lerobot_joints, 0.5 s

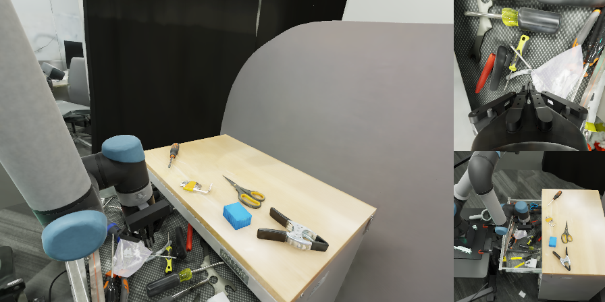R joints -187 -52 132 -178 -89 82, 478 81 -97, 13 0 -99, -99 -1 -13, 1. Camera 318 -375 390, 61 68 -41, 77 -64 9
{"j1.pos": -187.0, "j2.pos": -51.6, "j3.pos": 131.5, "j4.pos": -177.7, "j5.pos": -89.1, "j6.pos": 82.3, "grip.pos": 2}

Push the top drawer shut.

{"j1.pos": -187.1, "j2.pos": -51.9, "j3.pos": 131.9, "j4.pos": -178.0, "j5.pos": -89.0, "j6.pos": 82.2, "grip.pos": 0}
